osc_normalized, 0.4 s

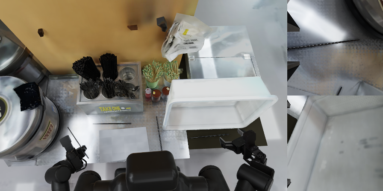R 256 -429 246, 74 32 -59, 37 -93 -3, 107. L 215 412 95, 37 20 -91, 48 -88 0, 54. Camera 62 10 1297, 38 0 -93, -4 -100 -2

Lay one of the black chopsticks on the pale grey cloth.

[0.000, 0.000, 0.000, 0.000, 0.000, 0.000, -1.00, 0.228, 0.154, -0.242, 0.003, 0.004, 0.153, 0.00]
